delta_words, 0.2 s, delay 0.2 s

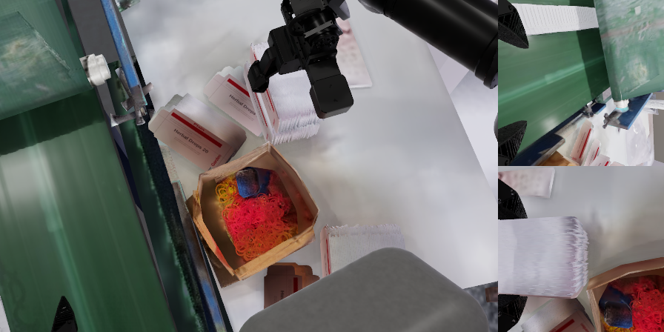R 63 955 411, -8 100 1, -95 -7 -31, 79. L -307 887 64, 0 58 81, 100 1 -1, 92. Camera 1099, 0 96 27, 100 0 0

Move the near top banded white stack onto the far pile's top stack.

R left 1 down 1 near 1 tipaway 0 open 13
